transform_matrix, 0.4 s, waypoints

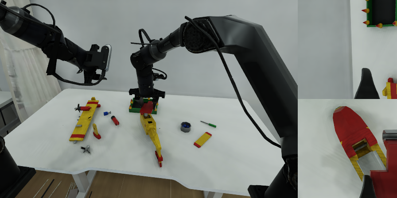R 375 3 137, 20 -7 -98, -14 -99 4, 49. L 369 174 285, 72 -26 -65, -66 5 -75, 46. Camera -175 -57 511, 85 9 -52, 11 -99 0
right matrix: 0.969 -0.144 0.199 0.375 -0.133 -0.989 -0.068 0.003 0.206 0.040 -0.978 0.137; gripper: 0.049
left matrix: -0.228 -0.661 0.715 0.369 -0.964 0.050 -0.260 0.174 0.136 -0.749 -0.649 0.285; gripper: 0.046

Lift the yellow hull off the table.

right matrix: 0.977 -0.069 0.202 0.400 -0.062 -0.997 -0.040 -0.053 0.204 0.027 -0.979 0.144; gripper: 0.005
left matrix: -0.656 -0.569 0.496 0.355 -0.749 0.412 -0.519 0.078 0.091 -0.712 -0.696 0.196
